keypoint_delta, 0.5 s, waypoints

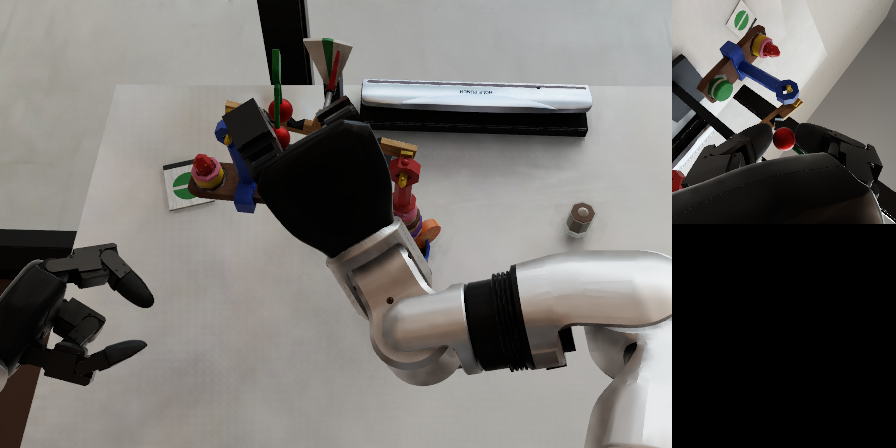R -64 482 355, -38 48 79, -61 -78 18, 18, tips -12 65 124, -13 93 122, -48 37 56. L -186 591 250, 98 17 -7, 9 -12 99, 28, tips 23 67 122, 26 103 127, 51 42 48. Camera 708, -3 87 50, 100 4 0

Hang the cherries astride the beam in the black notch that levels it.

R475514510545474527547494521t500499500i500500500 L484476513493538495483542485t500501500i500500500m500500500
